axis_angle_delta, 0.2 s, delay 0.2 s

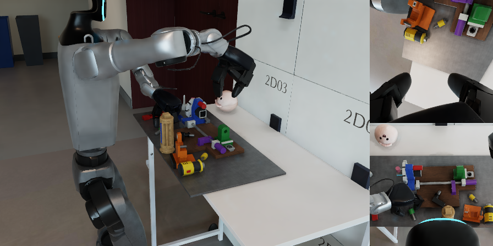R 331 -163 222, -23 -7 -97, 94 26 -24, 47, tips -17 56 129, -18 112 126, -50 44 59. L 238 118 22, -26 -14 -96, 43 -90 1, 35, tips 10 61 124, 12 104 130, 46 41 54. Camera -90 -920 514, 34 85 -40, 93 -37 1

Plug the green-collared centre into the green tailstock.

right position: 0.0 0.0 0.0; rotation: -0.81 0.52 -0.27 0.1; gripper: 5.4; thumb: 0.0 0.0 0.0; index: 0.0 0.0 0.0; middle: 0.0 0.0 0.0
left position: 0.0 0.2 -0.5; rotation: 0.92 -0.39 0.02 1.1; gripper: 3.2; thumb: 0.0 0.0 0.0; index: 0.0 0.0 0.0; middle: 0.0 0.0 0.0
